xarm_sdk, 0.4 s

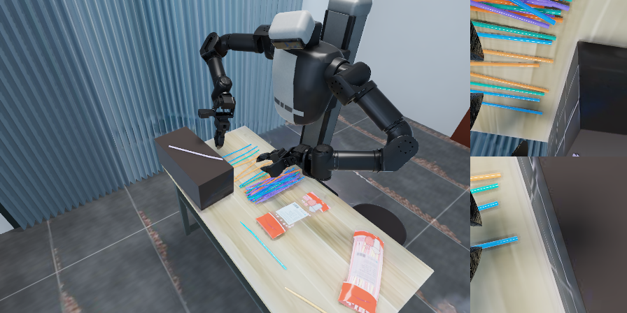R 330 -217 105, 22 -3 -98, -23 -97 -2, 20. L 267 62 149, 19 -72 -67, 17 -64 74, 31. Camera 892 769 997, -43 -63 -65, -83 56 0
right.set_servo_cartesian([330.3, -217.3, 104.8, -178.9, -12.5, -13.6])
right.set_gripper_position(183)
left.set_servo_cartesian([267.3, 62.0, 149.5, 131.9, 0.1, 15.0])
left.set_gripper_position(288)

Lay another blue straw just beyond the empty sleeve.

right.set_servo_cartesian([232.5, -228.8, 33.7, -180.1, -6.8, -0.3])
right.set_gripper_position(197)
left.set_servo_cartesian([267.2, 61.9, 149.6, 131.9, 0.0, 15.0])
left.set_gripper_position(298)
